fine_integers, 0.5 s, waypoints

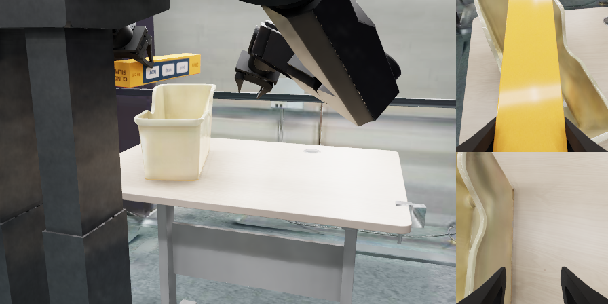R 614 -9 210, 54 40 -74, 25 -91 -32, 45. L 483 219 281, 77 -8 -64, -10 -100 0, 48. Camera -462 -315 342, 92 31 -25, 32 -95 0
61357,-871,20994,-26056,-2039,-8605,4483,48333,21921,28106,27965,-1359,13208,4811

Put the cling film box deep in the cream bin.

61353,-876,20975,-26052,-2033,-8601,4391,50394,18372,23274,30237,1085,8452,312
